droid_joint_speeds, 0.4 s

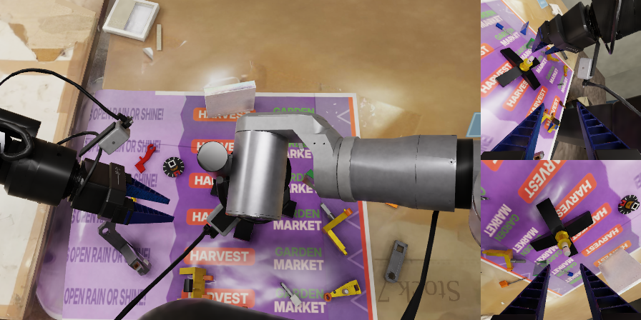R joints -107 -32 97 -100 -83 64 -144, 368 11 146, 15 4 -99, 50 86 10, 49. L joints -5 77 -13 -115 131 57 122, 273 147 224, 6 -88 -48, -60 -41 68, 55. Camera 153 -4 862, 34 7 -94, 21 -98 0

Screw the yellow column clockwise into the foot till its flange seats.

[0.11, 0.14, -0.09, 0.49, -0.37, 0.12, 0.00, 0.52, 1.02, -0.36, 0.38, -0.32, -0.32, -0.51, 0.61, 0.46]
